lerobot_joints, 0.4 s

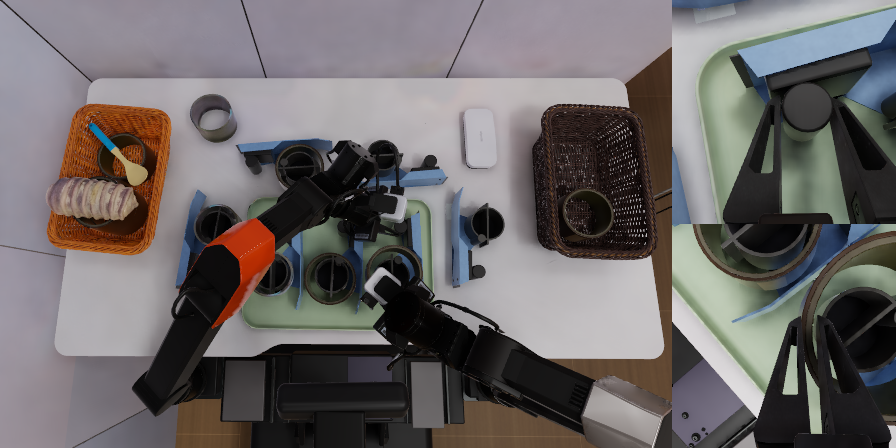R joints 63 84 -56 24 -9 9, 170 -66 115, 38 45 -81, 76 -65 0, 6. L joints -44 135 -108 28 -42 48, 302 -110 52, -20 -76 -61, -97 25 0, 26. Camera 145 4 847, 20 1 -98, 1 -100 -1
{"right_j1.pos": 63.0, "right_j2.pos": 84.4, "right_j3.pos": -55.7, "right_j4.pos": 24.4, "right_j5.pos": -8.9, "right_j6.pos": 9.4, "right_grip.pos": 7, "left_j1.pos": -43.5, "left_j2.pos": 135.2, "left_j3.pos": -107.8, "left_j4.pos": 27.5, "left_j5.pos": -42.1, "left_j6.pos": 47.9, "left_grip.pos": 28}

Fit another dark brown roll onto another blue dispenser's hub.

{"right_j1.pos": 63.0, "right_j2.pos": 85.3, "right_j3.pos": -47.7, "right_j4.pos": 15.7, "right_j5.pos": -9.0, "right_j6.pos": 9.4, "right_grip.pos": 0, "left_j1.pos": -43.5, "left_j2.pos": 135.2, "left_j3.pos": -107.8, "left_j4.pos": 27.5, "left_j5.pos": -42.1, "left_j6.pos": 47.9, "left_grip.pos": 0}
